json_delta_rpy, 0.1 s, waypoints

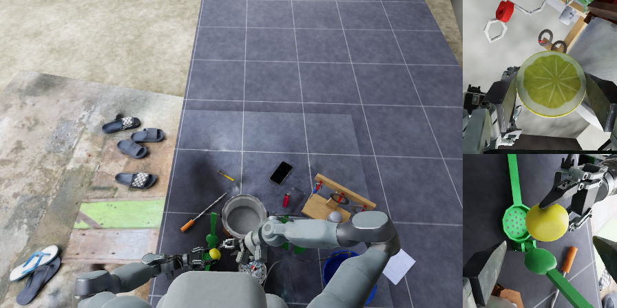R 264 24 203, -13 66 -74, 16 75 64, 79. L 257 71 146, 21 -98 -2, 82 19 -54, 58. Camera 73 -28 1434, 49 3 -87, 4 -100 -1

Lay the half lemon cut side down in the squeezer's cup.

{"right": {"position": {"x": 0.2, "y": -0.8, "z": -0.4}, "rotation": {"roll": -0.3, "pitch": -0.1, "yaw": 0.6}, "grip": 0.79}, "left": {"position": {"x": -0.1, "y": -0.3, "z": 0.3}, "rotation": {"roll": -0.3, "pitch": 0.3, "yaw": -0.3}, "grip": 0.17}}
